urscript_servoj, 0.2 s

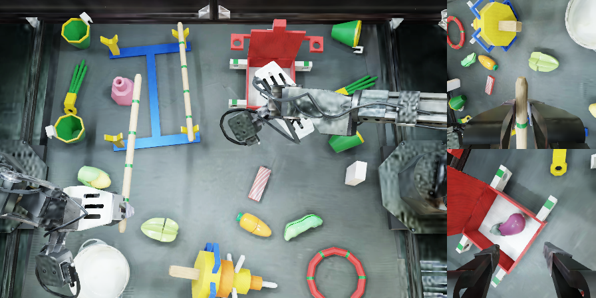R joints -15 3 23 -25 63 -33, 171 -150 111, 39 -6 -92, -80 -51 -31, 49. L joints -20 -23 34 10 52 69, -76 147 206, -3 -48 -88, 5 88 -48, 9. Camera -151 -21 908, 26 0 -97, 0 -100 0
servoj([-0.2632, 0.0595, 0.4012, -0.4377, 1.0925, -0.5686]) # right
rq_move(50) # right
servoj([-0.3426, -0.4085, 0.5924, 0.1763, 0.9136, 1.1968]) # left
rq_move(217) # left

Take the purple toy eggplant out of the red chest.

servoj([-0.2983, 0.0880, 0.3649, -0.3944, 1.1012, -0.7933]) # right
rq_move(53) # right
rq_move(255) # left
